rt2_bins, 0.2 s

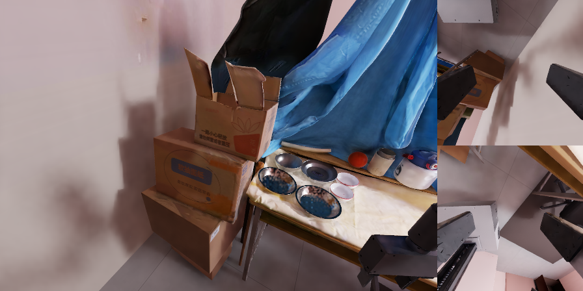R 364 -423 54, -1 -2 -100, -4 -100 2, 86. L 327 483 331, 26 -4 -96, -3 100 -5, 86. Base. Head 0 32. Camera 143 2 598, 84 0 -55, 1 -100 2

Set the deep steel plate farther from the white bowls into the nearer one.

0 128 128 128 128 128 128 0 128 128 128 128 128 128 0 134 133 132 128 128
